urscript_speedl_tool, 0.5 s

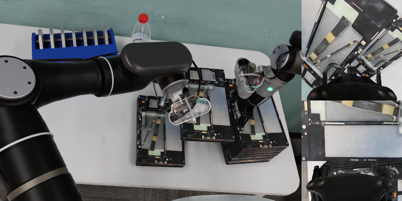R 346 744 446, -18 98 1, -1 -2 100, 70. L 173 747 463, 27 93 26, -74 37 -56, 0. Camera 932, 11 84 53, 99 -13 0

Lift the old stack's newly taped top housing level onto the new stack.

speedl(in_tool([-0.217, 0.013, -0.032, -0.04, 0.00, -0.10]), a=5) # right
rq_move(0) # right
speedl(in_tool([0.126, -0.158, 0.078, 0.23, -0.08, -0.07]), a=5) # left
rq_move(255) # left
